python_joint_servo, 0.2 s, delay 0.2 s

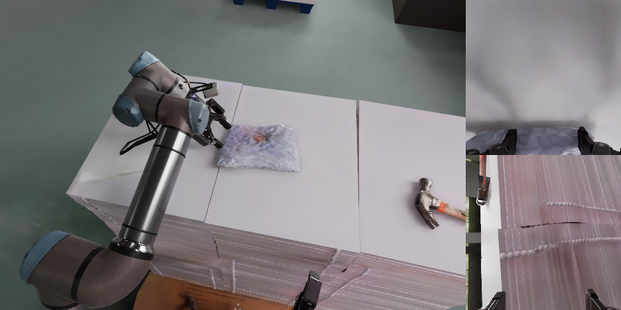R joints 120 -132 131 -142 -129 -64, 308 -137 10, 85 -22 -47, -46 12 -88, 88. L joints 84 -61 42 -71 -136 90, 667 149 53, -7 -72 -69, 100 -10 0, 72. Camera 132 10 768, 55 12 -83, 21 -98 0
right.servo_j([2.087, -2.296, 2.295, -2.486, -2.245, -1.118])
right.gripper.move(0.088)
left.servo_j([1.474, -1.070, 0.741, -1.246, -2.378, 1.577])
left.gripper.move(0.072)

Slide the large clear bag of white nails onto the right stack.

left.servo_j([1.323, -1.037, 0.732, -1.402, -2.369, 1.394])
left.gripper.move(0.071)
